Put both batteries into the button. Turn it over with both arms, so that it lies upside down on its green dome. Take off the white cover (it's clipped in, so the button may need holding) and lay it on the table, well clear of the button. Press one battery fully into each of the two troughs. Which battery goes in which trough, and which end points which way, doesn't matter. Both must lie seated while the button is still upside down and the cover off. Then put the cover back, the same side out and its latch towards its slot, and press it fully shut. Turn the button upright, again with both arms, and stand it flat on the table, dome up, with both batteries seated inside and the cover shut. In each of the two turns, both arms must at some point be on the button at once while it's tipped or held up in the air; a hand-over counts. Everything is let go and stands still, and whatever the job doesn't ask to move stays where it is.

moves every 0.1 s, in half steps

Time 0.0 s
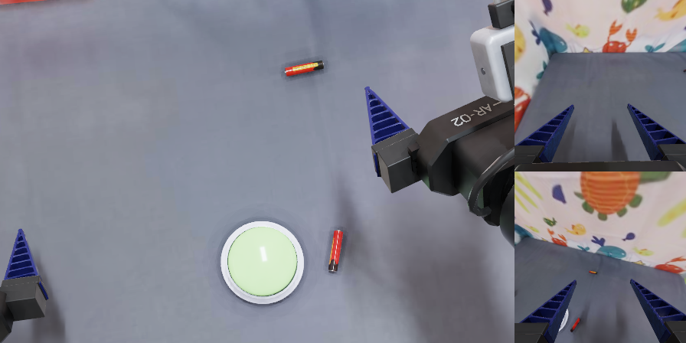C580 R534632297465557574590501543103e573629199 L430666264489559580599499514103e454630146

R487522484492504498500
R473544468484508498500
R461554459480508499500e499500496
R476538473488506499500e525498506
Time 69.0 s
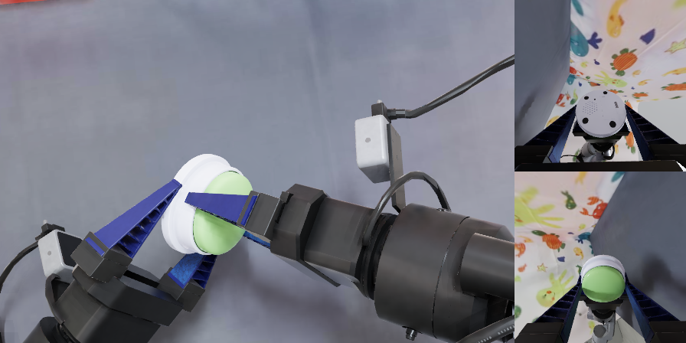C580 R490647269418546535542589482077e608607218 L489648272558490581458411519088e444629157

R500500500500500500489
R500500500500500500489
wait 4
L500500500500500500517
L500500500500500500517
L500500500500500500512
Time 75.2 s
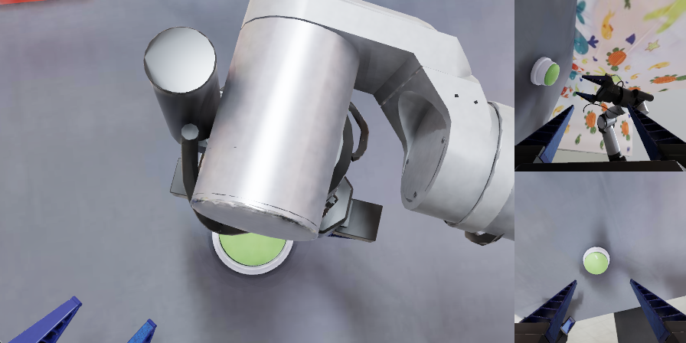C580 R504659269500600499597500477102e564591251 L471646248558489580458411519103e436623136

Re501488504
hold
hold
hold
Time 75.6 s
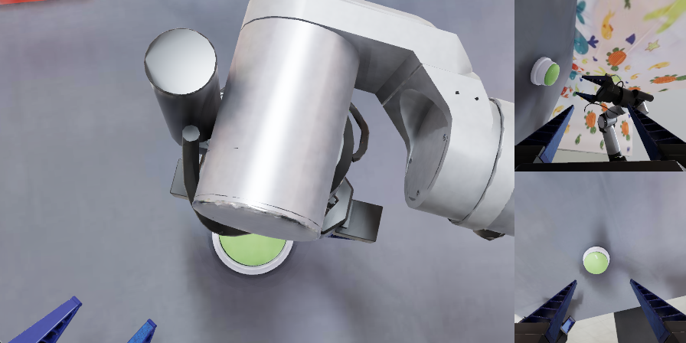C580 R504659269500600499597500477102e564590252 L471646248558489580458411519103e436623136

hold
hold
hold
hold
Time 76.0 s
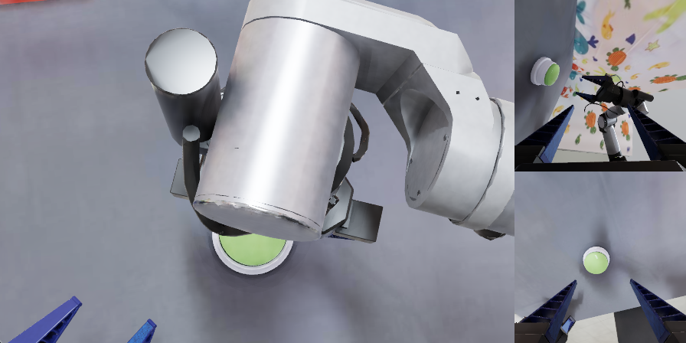C580 R504659269500600499597500477102e564589252 L471646248558489580458411519103e436623136

hold
hold
hold
hold
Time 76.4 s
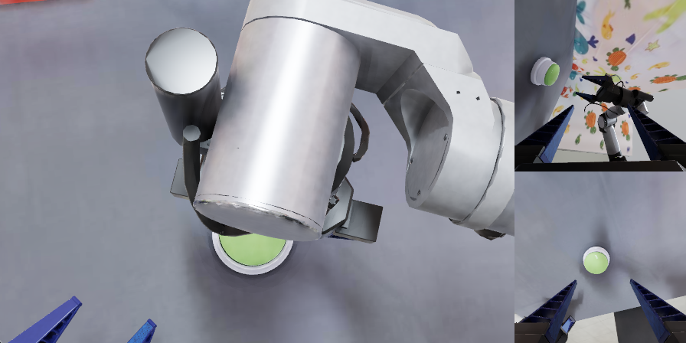C580 R504659269500600499597500477102e564589252 L471646248558490580458411519103e436623136

hold
hold
hold
hold
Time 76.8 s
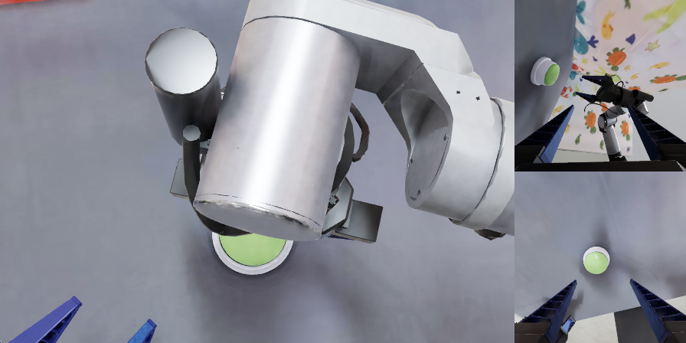C580 R504659269500600499597500477102e564589252 L471646248558490580458411519103e436623136

done
